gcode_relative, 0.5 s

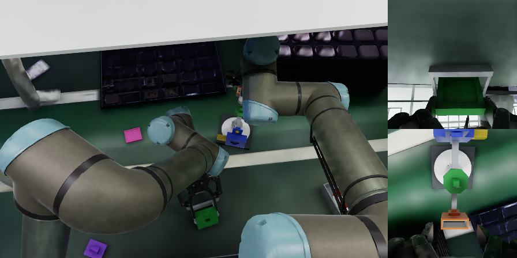R 591 -215 192, 28 -7 -96, 33 94 2, 64. L 257 -52 49, -90 -18 -40, 20 -98 0, 67. Camera 72 2 1024, 43 -5 -90, -11 -99 0

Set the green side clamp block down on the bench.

T2 G91 G1 X-0.3 Y0.1 Z24.3 A-0.1 B0.0 C0.1 S57.8
